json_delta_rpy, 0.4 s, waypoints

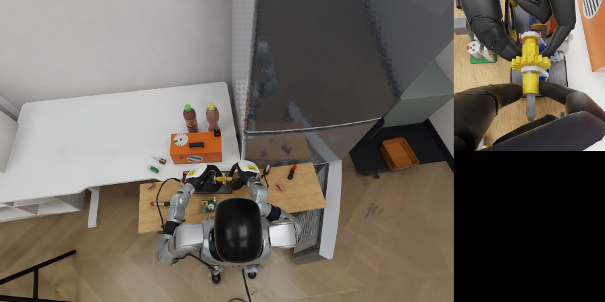R 286 2 83, 0 63 -77, 100 -4 -3, 19, tips -19 106 185, -18 138 194, -18 101 111, -38 101 107, -57 105 101. L 290 49 80, 2 -86 -51, 100 -1 5, 26, tips 10 101 189, 12 142 194, 12 102 112, 31 108 109, 50 113 101. Camera -112 24 1120, 46 -1 -89, -3 -100 -1

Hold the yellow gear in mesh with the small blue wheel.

{"right": {"position": {"x": 0.9, "y": 2.1, "z": -0.8}, "rotation": {"roll": 0.6, "pitch": 0.0, "yaw": 1.9}, "grip": 0.00, "thumb": {"thumb_x": 0.0, "thumb_y": -0.3, "thumb_z": 0.2}, "index": {"index_x": 0.1, "index_y": -0.4, "index_z": -0.2}, "ring": {"ring_x": 0.0, "ring_y": -0.1, "ring_z": 0.2}}, "left": {"position": {"x": -0.1, "y": -0.4, "z": 0.1}, "rotation": {"roll": -0.1, "pitch": -0.1, "yaw": 0.0}, "grip": 0.30, "thumb": {"thumb_x": 0.0, "thumb_y": 0.6, "thumb_z": -0.3}, "index": {"index_x": 0.0, "index_y": -0.5, "index_z": -0.2}}}
